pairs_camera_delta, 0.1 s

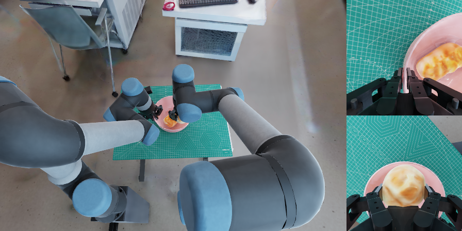R 37 -8 939, 1 47 88, -71 62 -33, 63. L -94 11 1011, 23 42 88, 94 -33 -9, 7. Camera 973, -2 -48 -88

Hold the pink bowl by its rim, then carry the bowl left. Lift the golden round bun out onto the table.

R: position x=+54 y=+51 z=-25 rotation rx=+1.8 ry=-1.5 rz=+1.4 grip=-40 | L: position x=+0 y=+0 z=+0 rotation rx=-0.1 ry=-0.1 rz=+0.0 grip=-7
